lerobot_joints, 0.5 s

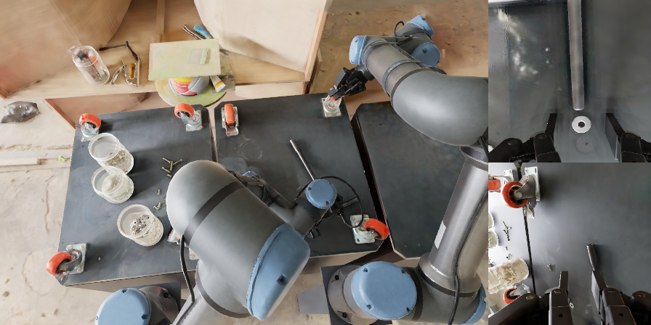R joints -99 -129 -82 -80 132 -22, 620 -342 200, -15 70 -70, -1 -71 -70, 24. L joints -139 -126 -119 -24 90 25, 238 -196 13, 1 0 -100, -97 -26 0, 47. Camera -16 11 1074, 43 -3 -90, -10 -100 -2
{"right_j1.pos": -99.4, "right_j2.pos": -128.6, "right_j3.pos": -82.4, "right_j4.pos": -79.9, "right_j5.pos": 131.6, "right_j6.pos": -21.8, "right_grip.pos": 28, "left_j1.pos": -139.2, "left_j2.pos": -126.2, "left_j3.pos": -119.2, "left_j4.pos": -24.1, "left_j5.pos": 90.0, "left_j6.pos": 25.2, "left_grip.pos": 53}

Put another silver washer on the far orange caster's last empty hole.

{"right_j1.pos": -99.4, "right_j2.pos": -128.6, "right_j3.pos": -82.4, "right_j4.pos": -79.9, "right_j5.pos": 131.6, "right_j6.pos": -21.8, "right_grip.pos": 28, "left_j1.pos": -139.2, "left_j2.pos": -126.2, "left_j3.pos": -119.2, "left_j4.pos": -24.1, "left_j5.pos": 90.0, "left_j6.pos": 25.2, "left_grip.pos": 6}
